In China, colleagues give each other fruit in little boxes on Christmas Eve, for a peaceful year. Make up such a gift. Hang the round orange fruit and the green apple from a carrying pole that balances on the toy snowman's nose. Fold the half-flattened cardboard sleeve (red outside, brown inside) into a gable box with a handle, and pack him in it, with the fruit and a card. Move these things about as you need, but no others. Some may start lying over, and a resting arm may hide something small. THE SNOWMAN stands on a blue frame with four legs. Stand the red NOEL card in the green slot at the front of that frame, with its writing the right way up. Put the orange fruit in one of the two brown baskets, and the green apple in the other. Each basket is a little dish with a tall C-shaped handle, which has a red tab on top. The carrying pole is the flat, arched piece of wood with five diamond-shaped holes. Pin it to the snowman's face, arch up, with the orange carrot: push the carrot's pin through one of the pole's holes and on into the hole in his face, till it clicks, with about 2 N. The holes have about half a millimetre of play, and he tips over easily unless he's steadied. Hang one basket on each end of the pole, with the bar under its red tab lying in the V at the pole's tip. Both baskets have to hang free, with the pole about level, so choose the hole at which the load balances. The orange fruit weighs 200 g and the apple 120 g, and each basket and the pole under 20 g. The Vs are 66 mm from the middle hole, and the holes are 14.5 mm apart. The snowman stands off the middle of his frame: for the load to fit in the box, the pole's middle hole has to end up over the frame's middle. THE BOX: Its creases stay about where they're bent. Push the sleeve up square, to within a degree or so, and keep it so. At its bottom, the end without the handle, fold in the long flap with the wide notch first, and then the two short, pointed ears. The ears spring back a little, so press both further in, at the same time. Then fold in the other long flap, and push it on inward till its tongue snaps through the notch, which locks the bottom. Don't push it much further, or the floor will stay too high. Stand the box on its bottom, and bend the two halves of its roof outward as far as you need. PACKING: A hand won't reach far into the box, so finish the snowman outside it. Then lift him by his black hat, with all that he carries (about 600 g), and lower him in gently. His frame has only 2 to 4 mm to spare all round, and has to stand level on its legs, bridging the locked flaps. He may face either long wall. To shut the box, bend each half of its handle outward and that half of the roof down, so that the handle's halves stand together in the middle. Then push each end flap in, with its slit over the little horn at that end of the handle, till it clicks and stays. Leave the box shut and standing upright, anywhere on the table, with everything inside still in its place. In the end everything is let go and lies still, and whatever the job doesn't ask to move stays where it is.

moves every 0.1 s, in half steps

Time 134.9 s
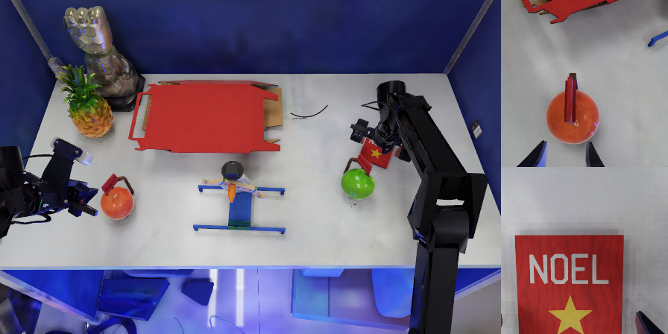C559 R587708390515594530589500455084 L421670341532576557588499452025

R505532514
R503518508
R502506504
R500498504502498500460
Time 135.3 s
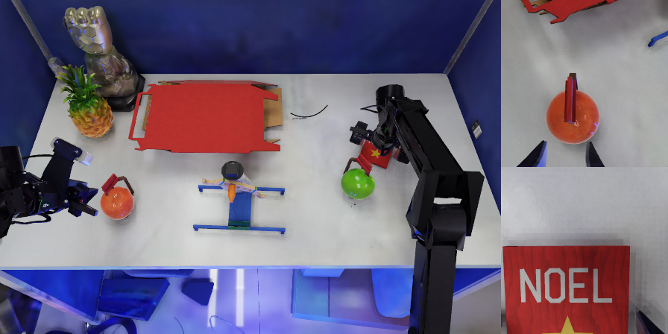C559 R588711391515594530589500455080 L421670341532576557588499452025

R500500502500498500460
R500500502500498500460
R500498502500498500460
R500500502500498500460
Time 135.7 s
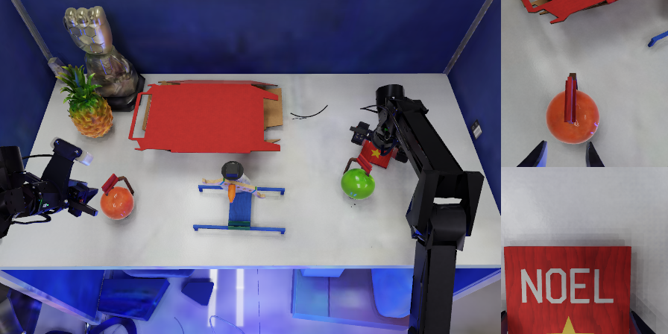C559 R588711391515594530589500455075 L421670341532576557588499452025

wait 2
R505492490
R509484481500494500490
R523486457500492500490
R532486446502490500490
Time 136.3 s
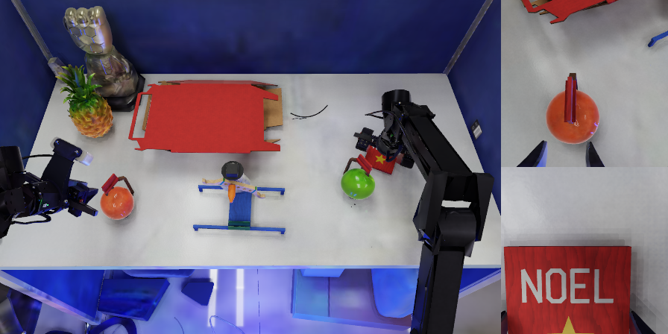C559 R590711386515595529590499457075 L421670341532576557588499452025

R534488446504488500490
R531488450506488500490
R527488450506488500490
R529488450504488500490
